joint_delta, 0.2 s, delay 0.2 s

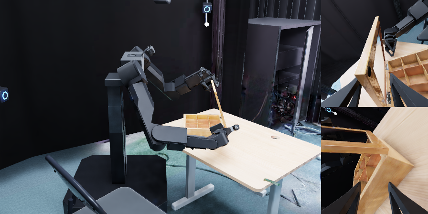R joints -29 40 31 -66 -119 31 77, 568 -227 83, 7 97 -22, 41 -23 -88, 44. L joints 43 -19 -18 86 30 -73 -22, 575 25 247, 14 -97 -19, -86 -2 -51, 45. Torso joints 180. Base. Camera 256 -1773 785, 0 94 -34, 100 0 0

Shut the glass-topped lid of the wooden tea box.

R496513509467435227502501 L441478524615216470798499 B500500500
